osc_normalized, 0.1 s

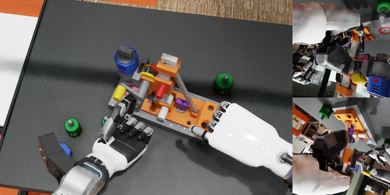R 313 -99 130, 32 56 -76, 14 77 62, 29, tips 11 83 183, 0 126 183, -11 82 116, -28 85 117, -46 87 119. L 373 35 116, 95 -23 20, -17 13 98, 23, tips 6 -82 183, -4 -123 180, -16 -84 118, -33 -83 117, -51 -87 118. Camera 93 -33 765, 40 6 -91, 14 -99 0

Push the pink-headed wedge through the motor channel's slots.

[0.000, 0.000, 0.000, 0.000, 0.000, 0.000, 0.27, 0.000, 0.000, 0.000, 0.000, 0.000, 0.000, 0.000, 0.000, 0.000, 0.000, 0.000, 0.000, 0.000, 0.000, 0.000, 0.006, -0.002, -0.004, 0.000, 0.000, 0.000, 0.61, 0.000, 0.000, 0.000, 0.000, 0.000, 0.000, 0.000, 0.000, 0.000, 0.000, 0.000, 0.000, 0.000, 0.000, 0.000]
